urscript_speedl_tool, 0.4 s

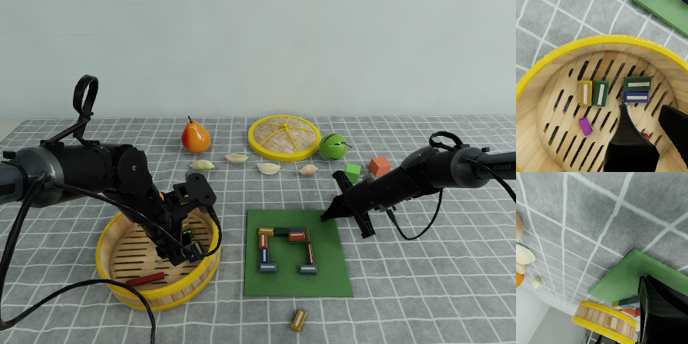R 153 488 380, -60 79 9, 31 34 -89, 0. L -140 445 283, 15 98 10, 48 2 -87, 39. Camera 507, 0 68 73, 100 0 0

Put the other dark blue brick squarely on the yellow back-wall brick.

speedl(in_tool([0.000, 0.000, 0.000, 0.00, 0.00, 0.00]), a=5) # right
rq_move(255) # right
speedl(in_tool([-0.002, -0.004, 0.032, 0.00, 0.00, 0.00]), a=5) # left
rq_move(154) # left
